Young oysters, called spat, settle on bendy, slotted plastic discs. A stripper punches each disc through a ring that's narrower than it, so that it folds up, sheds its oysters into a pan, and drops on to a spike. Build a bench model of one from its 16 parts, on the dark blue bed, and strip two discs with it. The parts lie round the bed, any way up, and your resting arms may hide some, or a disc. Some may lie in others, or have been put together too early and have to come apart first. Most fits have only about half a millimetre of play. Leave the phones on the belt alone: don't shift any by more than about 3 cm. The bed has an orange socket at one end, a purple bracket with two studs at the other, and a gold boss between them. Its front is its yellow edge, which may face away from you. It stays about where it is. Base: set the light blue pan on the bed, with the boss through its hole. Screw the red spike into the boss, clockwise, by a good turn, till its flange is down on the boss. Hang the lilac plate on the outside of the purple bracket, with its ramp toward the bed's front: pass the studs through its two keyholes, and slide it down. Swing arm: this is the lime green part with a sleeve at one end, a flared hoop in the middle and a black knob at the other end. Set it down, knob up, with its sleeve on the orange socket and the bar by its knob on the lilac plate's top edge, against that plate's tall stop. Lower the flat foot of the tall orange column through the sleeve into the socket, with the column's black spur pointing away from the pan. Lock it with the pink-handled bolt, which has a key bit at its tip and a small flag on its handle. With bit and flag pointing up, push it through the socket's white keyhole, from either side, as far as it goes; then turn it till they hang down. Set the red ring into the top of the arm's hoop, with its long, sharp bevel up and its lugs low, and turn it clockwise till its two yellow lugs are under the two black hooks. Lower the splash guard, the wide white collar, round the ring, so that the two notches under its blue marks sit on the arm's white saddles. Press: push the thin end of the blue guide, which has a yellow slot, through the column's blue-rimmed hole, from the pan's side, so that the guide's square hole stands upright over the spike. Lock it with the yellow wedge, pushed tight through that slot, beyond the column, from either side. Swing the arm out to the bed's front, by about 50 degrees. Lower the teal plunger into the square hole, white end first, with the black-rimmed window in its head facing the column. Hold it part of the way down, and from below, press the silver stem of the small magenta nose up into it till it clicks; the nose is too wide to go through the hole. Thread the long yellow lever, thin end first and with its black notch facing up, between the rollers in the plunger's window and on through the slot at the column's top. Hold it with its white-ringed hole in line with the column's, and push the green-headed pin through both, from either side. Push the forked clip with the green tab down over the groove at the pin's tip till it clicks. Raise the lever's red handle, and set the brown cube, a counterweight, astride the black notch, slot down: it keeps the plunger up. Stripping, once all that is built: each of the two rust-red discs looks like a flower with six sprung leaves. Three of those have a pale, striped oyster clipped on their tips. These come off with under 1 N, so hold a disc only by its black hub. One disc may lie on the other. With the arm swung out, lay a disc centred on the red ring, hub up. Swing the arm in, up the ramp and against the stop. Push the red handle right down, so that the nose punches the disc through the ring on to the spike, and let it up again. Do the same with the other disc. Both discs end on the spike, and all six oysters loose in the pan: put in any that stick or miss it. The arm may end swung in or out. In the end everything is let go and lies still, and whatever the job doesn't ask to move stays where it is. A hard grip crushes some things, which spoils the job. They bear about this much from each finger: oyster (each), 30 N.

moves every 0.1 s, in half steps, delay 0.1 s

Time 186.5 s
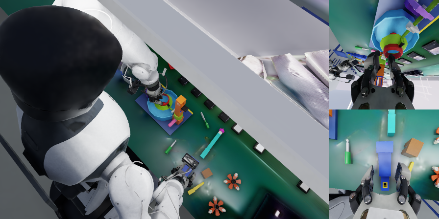C569 R527770273538581546578499437063e488672182 L491749352519596481533512594026e441620379

L447502492503486500500
L445504503501486501500e489484495
L440506515504480498500e483484501
L426508521506478500500
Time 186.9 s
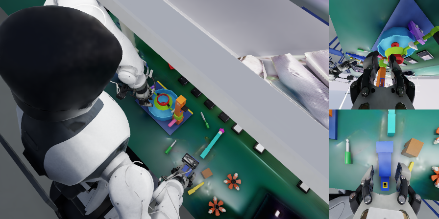C569 R527770273538581546578499437063e488672182 L480750352523596486521509597027e437617380

L448506512501486501500
L454508523501486501500
L450510538504480498500
L436514545504478501500
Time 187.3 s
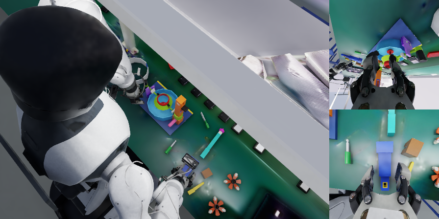C569 R527770273538581546578499437063e488672182 L469751357525596491509507599027e433616382

L456510530501486501500e492498506
L467512538501484501500e495502506
L469516556504480501500
L464520565504476501500
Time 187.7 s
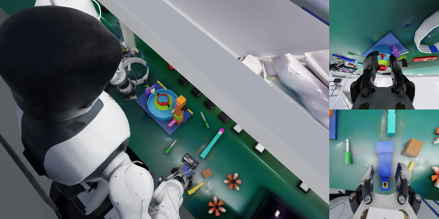C569 R527770273538581546578499437063e488672182 L462754366526597495497506600027e431616385

L475514545503484500500
L489516547503484500500
L499520562504480501500
L501522569504478501500e503516511
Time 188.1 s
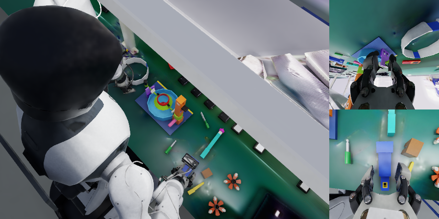C569 R527770273538581546578499437063e488672182 L459757377526597501483503599027e428619389

L500516547503486500500e504512507
L508514538503488500500
L514514535501488501500
L517512532501488501500
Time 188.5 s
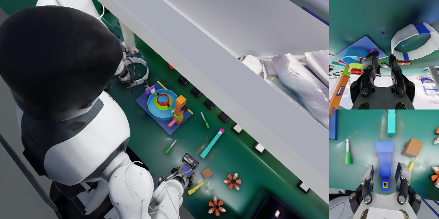C569 R527770273538581546578499437063e488672182 L460760386525597505474501596027e429621391

L514510524503490500500
L511508518501494499500
L508506515500496500500
L506506514500496500500
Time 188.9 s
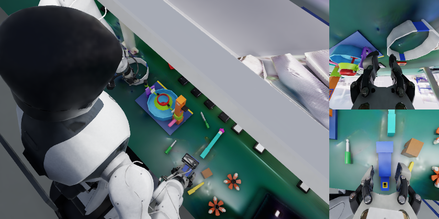C569 R527770273538581546578499437063e488672182 L463762390525597507469501595027e429623392

L505504513501494501500
L503504511
L506504511501498499500
L505504510501496499500
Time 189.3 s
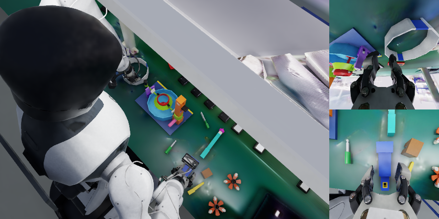C569 R527770273538581546578499437063e488672182 L464762392525597509466500594027e429624392

L502504507
L500502506
hold
hold
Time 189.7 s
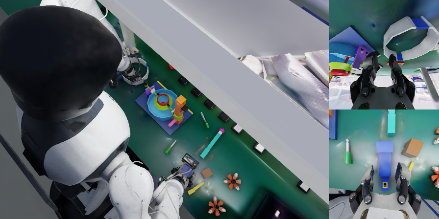C569 R527770273538581546578499437063e488672182 L464763393525596509465500594027e430625393

hold
L503514503
L504528501
L503522500
L503518500
L507518501
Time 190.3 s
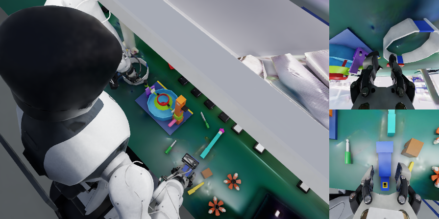C569 R527770273538581546578499437063e488672182 L465767393525596509465500594027e431628394

L503516500
L503514500
L504514501
L504512501
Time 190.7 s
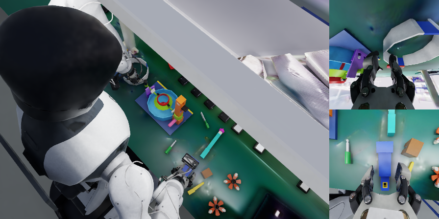C569 R527770273538581546578499437063e488672182 L466770393525596509465500594027e433631394

L501506501
L503506500
L503510500
L503512500
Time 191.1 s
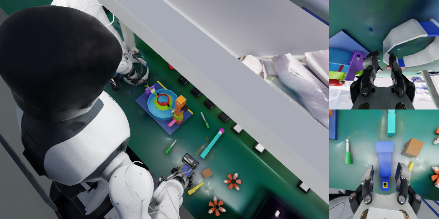C569 R527770273538581546578499437063e488672182 L466771393525596509465500594027e433633394

L503510500
L503506500
hold
hold
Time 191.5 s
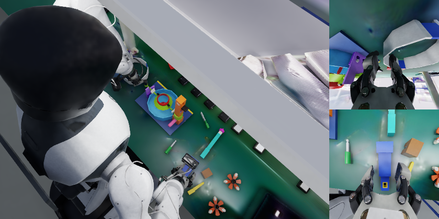C569 R527770273538581546578499437063e488672182 L466773393525596509465500594027e434634395

hold
L500500500499500501474
L500500500499500501474
L501500501500500500486
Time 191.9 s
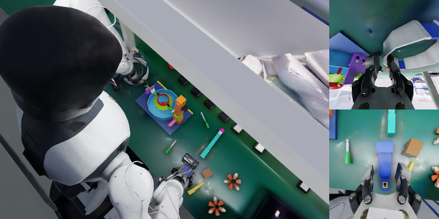C569 R527770273538581546578499437063e488672182 L466773393524597509465500594003e434634395

L500500500
hold
hold
L500482500
L500466500
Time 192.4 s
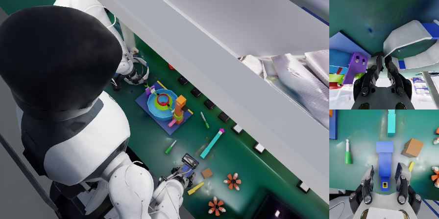C569 R527770273538581546578499437063e488672182 L466772393524597509465500594003e433632394

L501446501
L501434501
L503456503
L503484503
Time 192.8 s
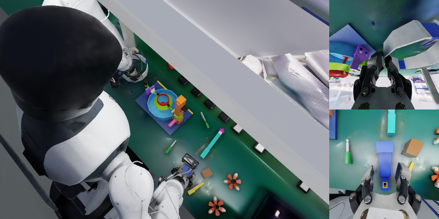C569 R527770273538581546578499437063e488672182 L467762394524597509465500594003e430625392

hold
hold
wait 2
L527470503500516500498
L554440510500534500498
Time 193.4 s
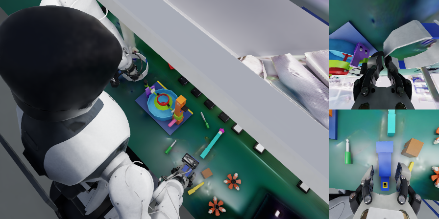C569 R527770273538581546578499437063e488672182 L467760392523597506469501595003e430622390

L577424512503540497498
L579426503503538497498
L579434483503540497498
L575438472503540497498e517470453
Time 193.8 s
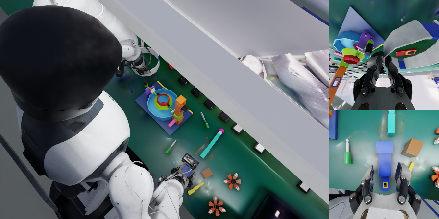C569 R527770273538581546578499437063e488672182 L482746392525597500497501600003e430614383

L564452458501536499498e521478454
L554462454504532498498
L540474455501526499498
L531482447501526499498
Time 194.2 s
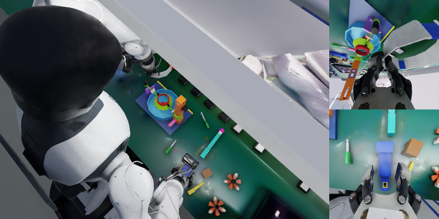C569 R527770273538581546578499437063e488672182 L492738383525597495520500598003e433611376

L526488437501528499498
L521490437500526500498
L508498436500526500498
L502504431500530500498
